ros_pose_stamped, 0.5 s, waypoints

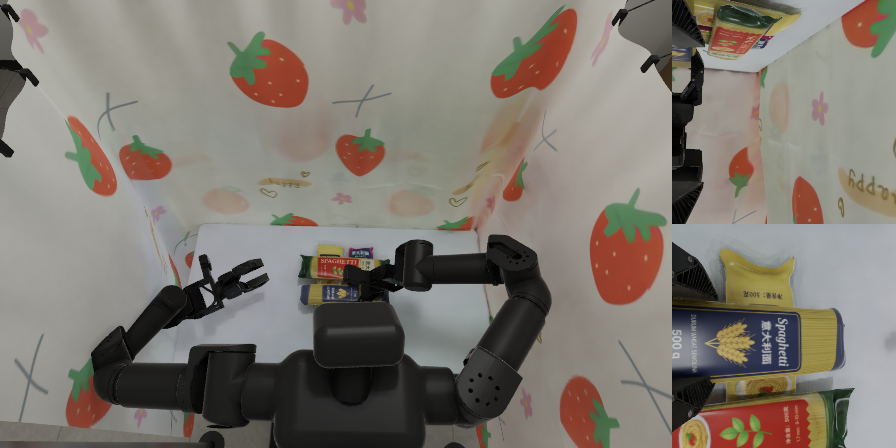R 345 -6 64, -1 50 -87, 100 0 -1, 65. L 385 240 190, 50 -87 0, 1 1 100, 108. Camera -83 27 1333, 48 1 -88, 4 -100 1
right_pose: {position: {x: 0.3455, y: -0.0065, z: 0.0642}, orientation: {x: -0.685, y: -0.681, z: -0.178, w: 0.187}}
right_gripper: {position: 0.0651}
left_pose: {position: {x: 0.3846, y: 0.2397, z: 0.1900}, orientation: {x: 0.682, y: 0.186, z: 0.180, w: 0.684}}
left_gripper: {position: 0.1080}

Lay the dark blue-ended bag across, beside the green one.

right_pose: {position: {x: 0.3461, y: -0.0076, z: 0.0453}, orientation: {x: -0.686, y: -0.679, z: -0.180, w: 0.187}}
right_gripper: {position: 0.0480}
left_pose: {position: {x: 0.3839, y: 0.2397, z: 0.1897}, orientation: {x: 0.682, y: 0.184, z: 0.183, w: 0.684}}
